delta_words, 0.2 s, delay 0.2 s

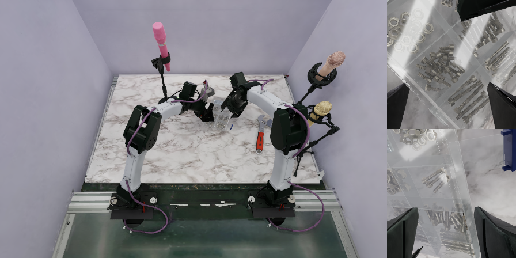R 189 766 551, -7 94 35, 80 26 -53, 54. L 90 777 544, 83 53 18, 40 -33 -86, 77. Camera 840, 1 86 50, 100 -1 0

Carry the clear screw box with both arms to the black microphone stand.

R left 28 up 55 away 13 tipaway 7 cw 1 tipleft 5 close 2 L right 1 up 51 near 24 tipaway 2 cw 7 tipright 6 close 2
